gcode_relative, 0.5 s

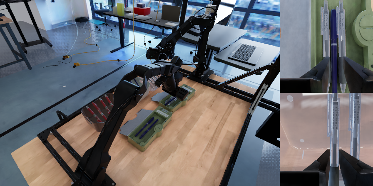R 230 -229 62, 34 -1 -94, 5 100 0, 10. L 14 -106 75, -6 -43 -90, -99 13 0, 15. Camera -258 517 629, 49 -59 -64, -77 -63 0

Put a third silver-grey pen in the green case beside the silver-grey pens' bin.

T1 G91 G1 X-9.1 Y-1.5 Z64.0 A4.2 B2.4 C-7.9 S0.0
T2 G91 G1 X10.5 Y46.3 Z43.1 A0.6 B-4.9 C-7.8 S14.7
